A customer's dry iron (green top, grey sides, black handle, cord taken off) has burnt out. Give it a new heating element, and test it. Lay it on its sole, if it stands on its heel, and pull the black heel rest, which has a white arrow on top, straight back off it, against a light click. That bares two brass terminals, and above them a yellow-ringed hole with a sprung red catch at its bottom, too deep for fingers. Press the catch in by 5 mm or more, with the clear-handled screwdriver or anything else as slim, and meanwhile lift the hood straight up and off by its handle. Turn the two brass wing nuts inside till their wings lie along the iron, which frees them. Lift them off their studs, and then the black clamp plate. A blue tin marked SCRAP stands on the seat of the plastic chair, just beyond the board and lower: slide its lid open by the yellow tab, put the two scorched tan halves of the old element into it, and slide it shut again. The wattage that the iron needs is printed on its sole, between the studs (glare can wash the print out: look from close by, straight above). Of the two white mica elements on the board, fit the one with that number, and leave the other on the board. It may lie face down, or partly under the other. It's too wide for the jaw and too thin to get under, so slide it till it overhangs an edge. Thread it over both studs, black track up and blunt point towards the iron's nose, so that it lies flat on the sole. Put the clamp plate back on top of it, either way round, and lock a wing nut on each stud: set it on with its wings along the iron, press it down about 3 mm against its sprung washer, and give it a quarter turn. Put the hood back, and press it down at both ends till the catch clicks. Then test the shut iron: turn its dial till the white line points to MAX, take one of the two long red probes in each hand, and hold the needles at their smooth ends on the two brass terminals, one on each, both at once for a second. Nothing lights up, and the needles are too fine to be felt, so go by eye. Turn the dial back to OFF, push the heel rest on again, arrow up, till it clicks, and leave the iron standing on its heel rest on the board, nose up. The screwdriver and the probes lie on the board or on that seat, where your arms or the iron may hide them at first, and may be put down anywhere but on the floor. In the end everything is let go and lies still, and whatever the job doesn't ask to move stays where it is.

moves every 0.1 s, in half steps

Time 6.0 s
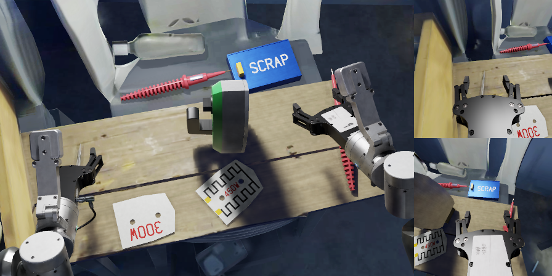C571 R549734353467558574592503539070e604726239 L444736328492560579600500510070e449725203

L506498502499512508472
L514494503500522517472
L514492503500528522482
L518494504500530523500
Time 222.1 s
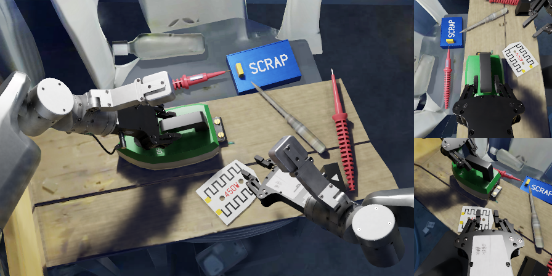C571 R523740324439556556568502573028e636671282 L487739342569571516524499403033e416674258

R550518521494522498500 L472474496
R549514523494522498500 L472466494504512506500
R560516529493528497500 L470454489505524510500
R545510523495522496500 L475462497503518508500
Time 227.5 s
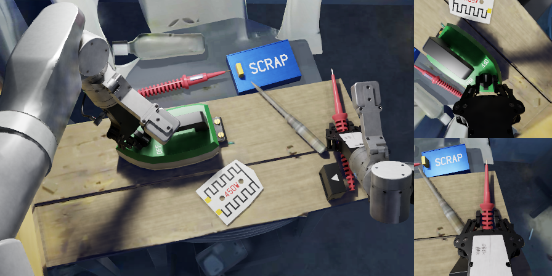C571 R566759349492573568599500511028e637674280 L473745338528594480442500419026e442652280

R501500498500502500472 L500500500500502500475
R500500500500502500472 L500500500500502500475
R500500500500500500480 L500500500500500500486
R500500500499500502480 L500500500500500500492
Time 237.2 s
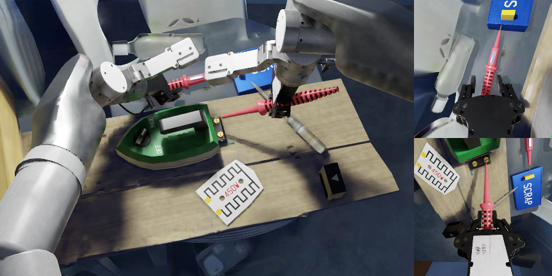C571 R531738351492600499500501600021e596642308 L484767378541580544548522415044e447677279

L499520502
L500522500
L500518500
L500514500
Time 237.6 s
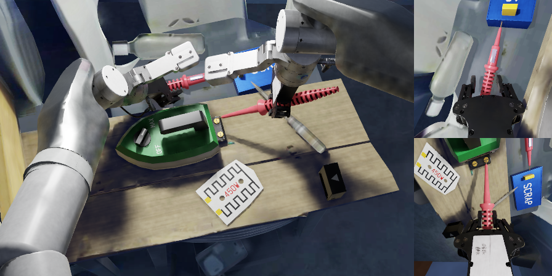C571 R531738351492600499500501600021e596642308 L484771378541580544548522415044e450680279

L501514503
L504514506
L504512506
L503506503
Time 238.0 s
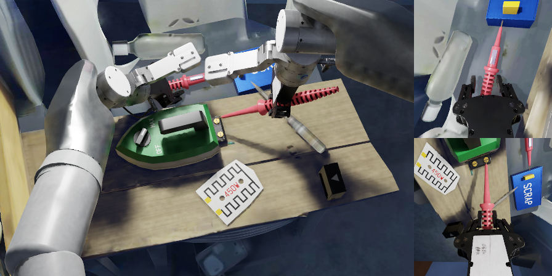C571 R531738351492600499500501600021e596642308 L485773379541580544548522415044e454682280

hold
hold
hold
L500504500500500500460
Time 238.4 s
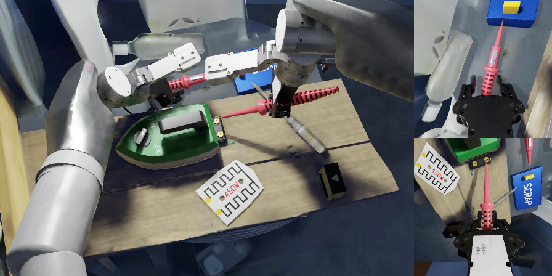C571 R531738351492600499500501600021e596642308 L485773379541580544548522415038e454683280

L500508500500500500460
L501508498500500500469
L499506497500500500481
L499504497497500501481
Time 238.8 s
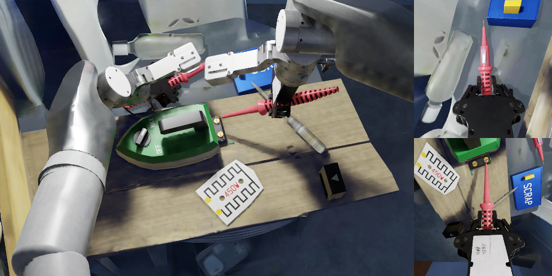C571 R531738351492600499500501600021e596642308 L485774379541580544548523415021e455683280

L500504496497500501481
L499494497
L501484496
L501458498
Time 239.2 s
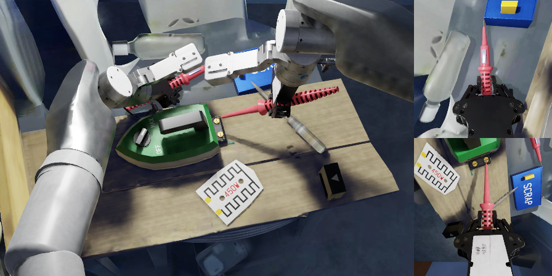C571 R531738351492600499500501600021e596642308 L486773378541581543547521415021e452681279

L498432506
L490404498498492493490
L488390487494482487490
L484386468489476483490e402444461
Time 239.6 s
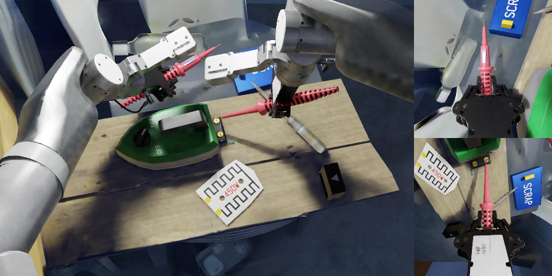C571 R531738351492600499500501600021e596642308 L484756375541581543556515418021e438669277

L486386456488472481490e404458449
L496392449488472476490
L499396446490474475490
L506408445490472475490
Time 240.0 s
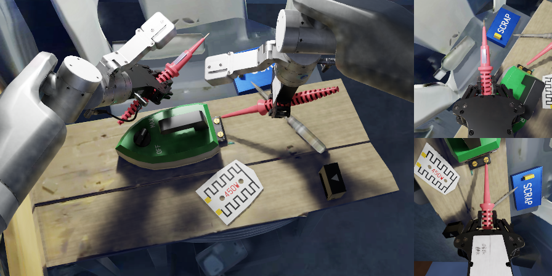C571 R531738351492600499500501600021e596642308 L482737363544578544573497432021e421663266

L510416444490472475490
L524430443493474474490
L527442444493474474490
L534458444491476473490e471534453
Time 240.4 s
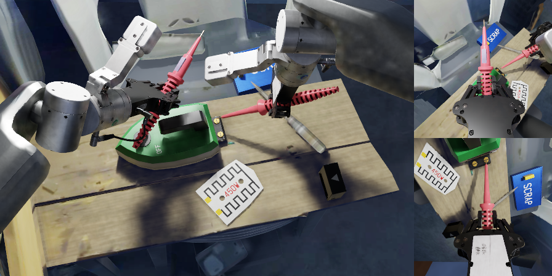C571 R531738351492600499500501600021e596642308 L487725352549573549583479449021e412664255

L536464449493474474490e478536457
L542476452491472473490
L542480456490474475490
L545488461492474476490
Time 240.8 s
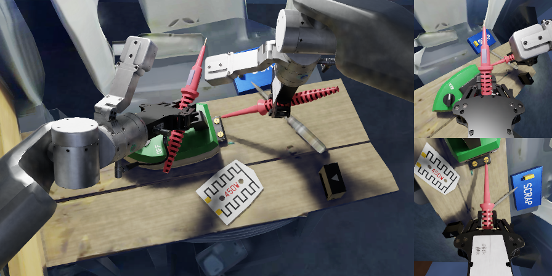C571 R531738351492600499500501600021e596642308 L495720343551567554586460468021e409670248

L543492465492474476490
L545500466490474475490
L544500469490472475490
L545504470490472475490
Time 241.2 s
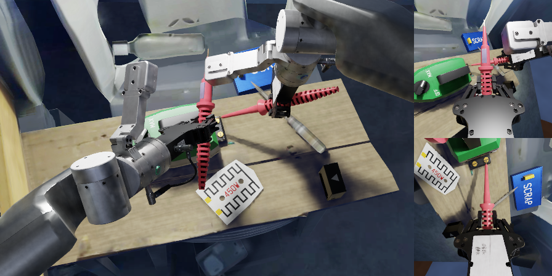C571 R531738351492600499500501600021e596642308 L503720337550562561582444490021e409676246

L547506473490472475490e516548497
L546510475488474476490e521554501
L546512475486474474490
L545512478488472476490
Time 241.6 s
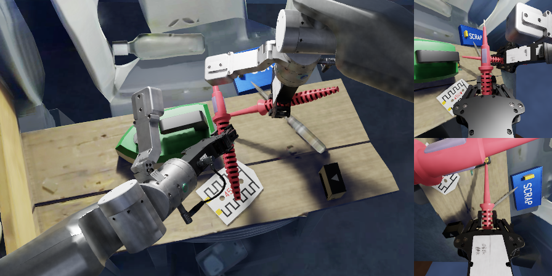C571 R531738351492600499500501600021e596642308 L510722333546559566572431511021e413685246

L542514479488472476490
L544512480488474476490
L539516483486472475490
L541516483486474475490e545562500
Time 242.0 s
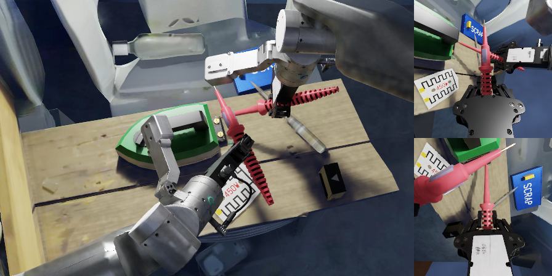C571 R531738351492600499500501600021e596642308 L518726329542558570555423532021e419694248

L538518484487474478490e548564497
L535518486486472475490
L535518487486472475490
L530520490485472477490
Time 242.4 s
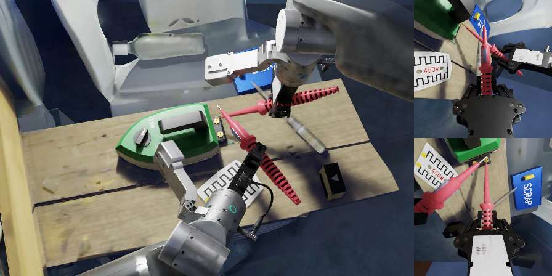C571 R531738351492600499500501600021e596642308 L524729326536559572533419549021e428704248

L530522490485472477490
L526528493487474478490
L521530495488478481490
L511524498490484486490
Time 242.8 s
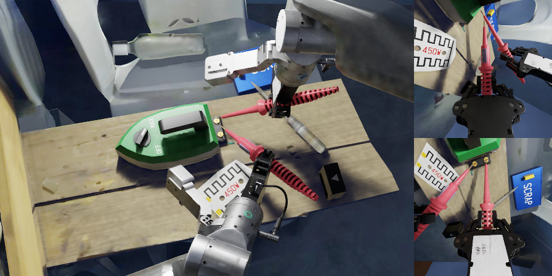C571 R531738351492600499500501600021e596642308 L528735325532561573513421560021e436712246

L506518500496492494490e524528477
L501518503e517522477
L502520501
L499516504
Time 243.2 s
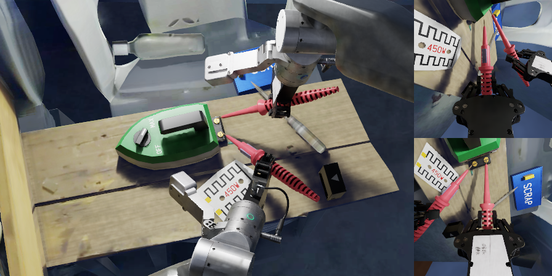C571 R531738351492600499500501600021e596642308 L529739324532561573510422561021e439715243

L499514504
L499514502
L499514502
L499508502
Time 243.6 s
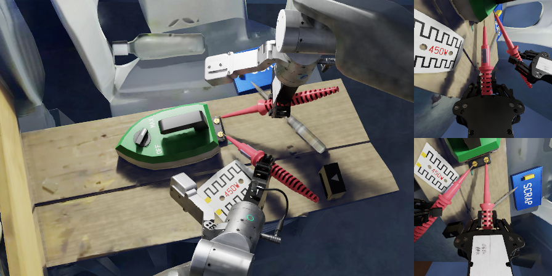C571 R531738351492600499500501600021e596642308 L529741324532561573510421561021e439716241

L499504504e505506491
Le505506493
hold
hold
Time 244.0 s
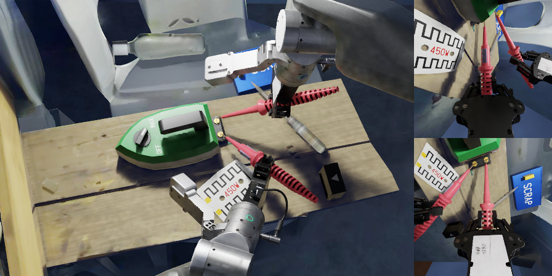C571 R531738351492600499500501600021e596642308 L529741325532561573510422561021e440717240

hold
R499506502 L498504506
R499512502 L497508507
R500512500 L498510506
R500512500 L499508504
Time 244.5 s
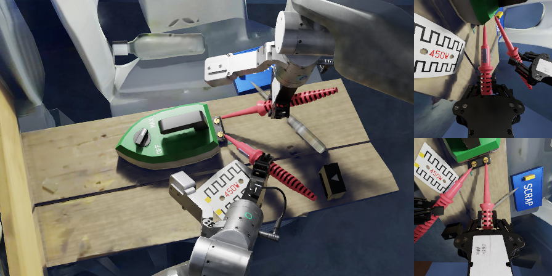C571 R531739352492600500500500600021e595643308 L528743326531561573510421561021e440717240

R500512500 L499508502
R500512500 L500506500
R500510500
R500506500
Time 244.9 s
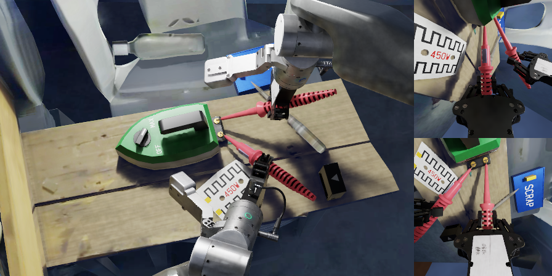C571 R531741352492600500500500600021e595644309 L528743326531561573510421561021e440717239

hold
hold
hold
hold
hold
hold
hold
hold
hold
hold
hold
hold
hold
hold
hold
L501502498
L501502496
L499502497
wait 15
R500484500
R500470500
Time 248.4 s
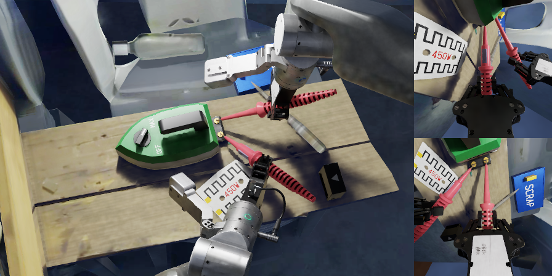C571 R531740351491600499500501600021e596644308 L528744325531561573510422561021e440717239

R511470504502506511490 L500486500
R524478505505514521490 L500472500
R540506507507520528490 L495450507503506508490
R544528504506520530490 L489438513505514515490
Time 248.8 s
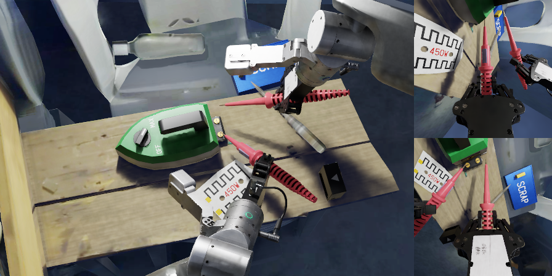C571 R536738354476597506510496599021e609646304 L528738325532562571515422561021e438715243

R549542499503522531490 L473434520509520522490
R547540501505522532490 L459442523509522527490
R547540501505522532490 L446450524509522527490e453450523
R549538501505522532490 L438454524509522527490
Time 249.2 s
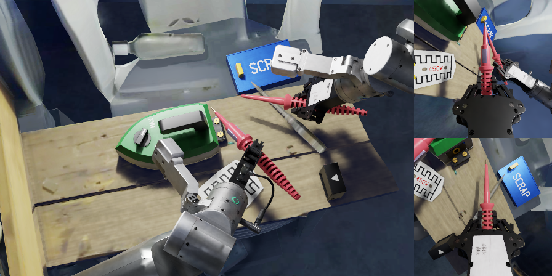C571 R544746355456588516525496597021e625655295 L520729328532565569539425553021e430705249

R548536503506522530490 L428464520507520528490
R547534501504522529490 L424470520507518528490
R531524497501514520490 L445478516504510518490
R528530500503512516490 L444484513504510517490
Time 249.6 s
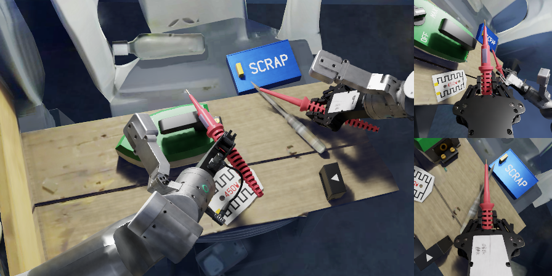C571 R551751356443578525538498593021e634661287 L508725330530569567557431545021e421697248

R526534505506514519490 L435488508503516520490
R532538501503514516490 L434490511503510520490
R518532496500506506490 L436492512504510518490
R508528497 L431500508503514520490
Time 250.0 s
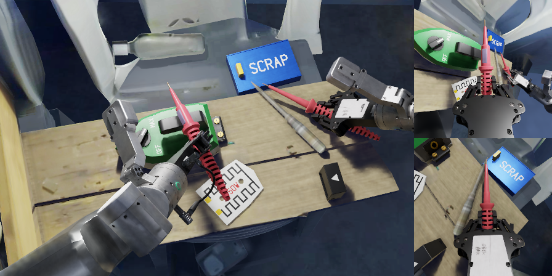C571 R555757357438573530544499590021e636664284 L496724331527572564570440538021e414690244

R501522498 L428500509503512520490
R501514498e499514497 L429504507503512520490
R500504500e501510496 L426510509502512522490
L429512507501510520490
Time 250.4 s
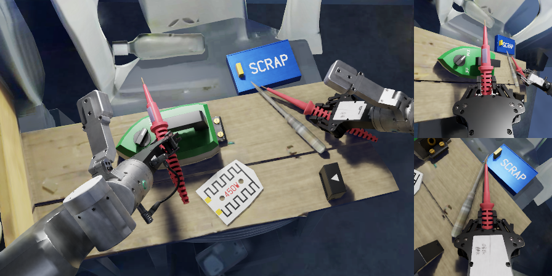C571 R554759356438573530543499590021e635666285 L483726331523574563582450529021e408685238

L431518506501512520490
L428524505500514522490e486490469
L434524505500512522490e491496473
L439528503501512520490
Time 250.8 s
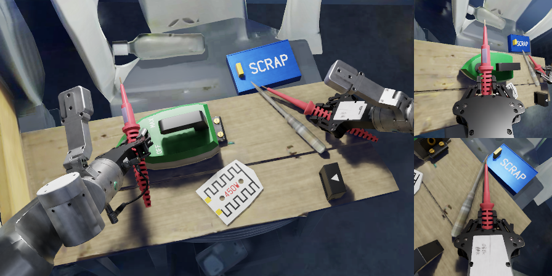C571 R555759356438573530543499590021e635666285 L470731332518577561591463519021e406682232

L437534502500516522490
L442534500497512518490
L446538501497512518490
L443542504500518522490
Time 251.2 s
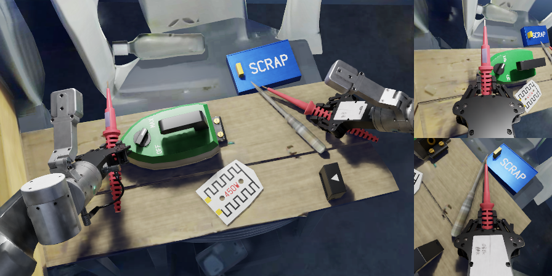C571 R555759356438573530543499590021e635666285 L460738332515579559597476508021e404680229

L452536503499512519490
L457542501499512519490
L463546503499518519490
L466542500498514516490
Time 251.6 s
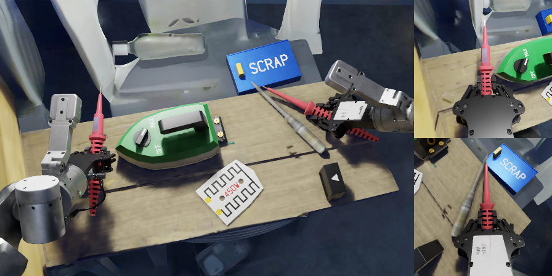C571 R555759356438573530543499590021e635666285 L452747332511581558599490497021e404680228

L474536501499510515490
L485534501498510512490
L489532500499508508490
L491526501500506506490
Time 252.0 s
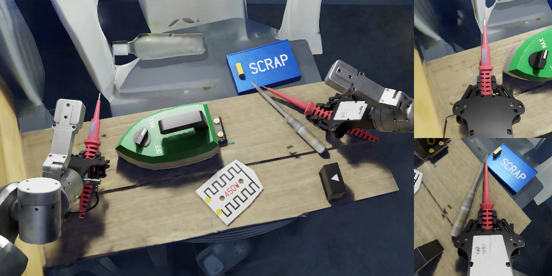C571 R555759356438573530543499590021e635666285 L449753332508582557599497490021e404680229

L491522501500504506490
L495514502
L497512501
L499514502
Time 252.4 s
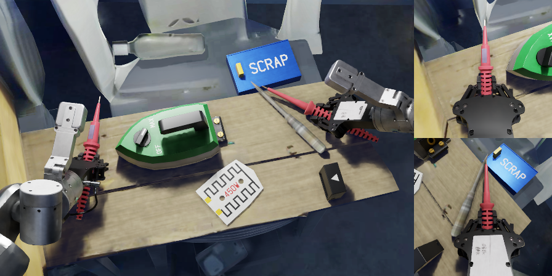C571 R555759356438573530543499590021e635666285 L448756332507582557599499488021e404681229

L499516502
L499516502
L499510502e505514498
Le503512497
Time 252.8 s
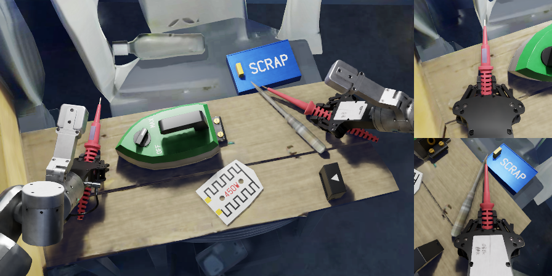C571 R555759356438573530543499590021e635666285 L448758333507582557599500488021e405682229

hold
hold
hold
R500500500500500500514 L500502500499502502514
R500500500500500500514 L498502499499502502512
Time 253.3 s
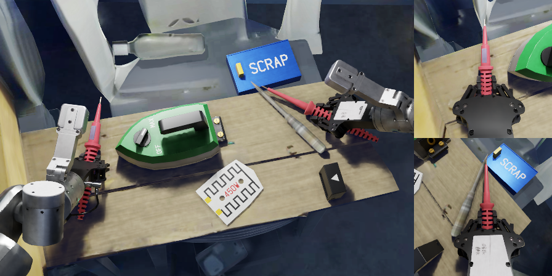C571 R555759356438573530543499590026e635666285 L448758333507582557599500488025e405683229

R500500500500500500512 L498502499498500499509
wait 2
L501496503
hold
R516482491 L500476489
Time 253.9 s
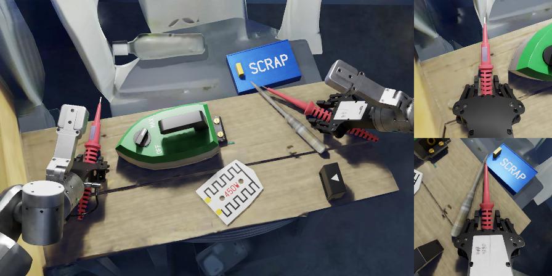C571 R555759356438573530543500590034e636665284 L448758332507583556599499488031e405683229

R530464482500498500500 L501456475500502500500
R531462475500488500500 L518446486494510504500
R522468470501478498500 L540446502489516507500
R519474471501478498500 L552444515490518505500
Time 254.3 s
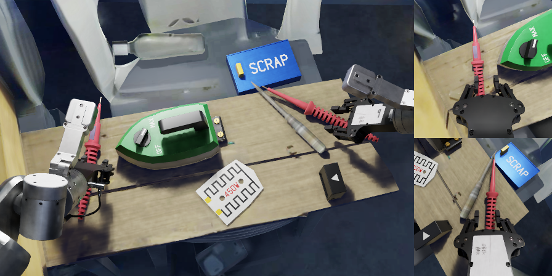C571 R561753350436574523534500594034e640662279 L453749329509586549598501480031e405680231

R516476470500478500500 L553448518490520503500
R515480467501476498500 L554450520489520502500
R513484471501476498500 L551452519489518502500
R512486468502476501500 L552450526488520504500
